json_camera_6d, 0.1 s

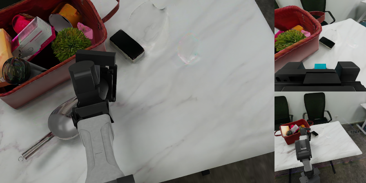R -96 -16 951, 7 -47 88, 100 9 -3, 36. Camera 959, 0 -38 -93
{"arm": {"position": [-0.096, -0.016, 0.951], "rotation": [0.062, -0.878, -0.474, 0.996, 0.088, -0.032], "gripper": 0.036}}

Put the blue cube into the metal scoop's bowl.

{"arm": {"position": [-0.135, 0.017, 0.930], "rotation": [-0.211, -0.860, -0.465, 0.949, -0.294, 0.113], "gripper": 0.000}}
